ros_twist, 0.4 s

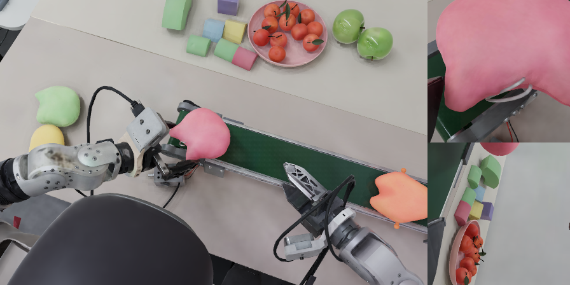R 255 -120 171, 51 82 -26, 13 23 97, 73. L 258 74 149, 63 -56 -53, -61 -78 10, 81. Camera 73 -52 733, 33 12 -94, 34 -94 0

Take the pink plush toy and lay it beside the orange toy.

right_twist: {linear: {x: 0.005, y: 0.063, z: 0.003}, angular: {x: 0.01, y: 0.00, z: 0.22}}
right_gripper: {position: 0.074}
left_twist: {linear: {x: 0.010, y: -0.026, z: 0.006}, angular: {x: -0.02, y: 0.00, z: -0.24}}
left_gripper: {position: 0.070}
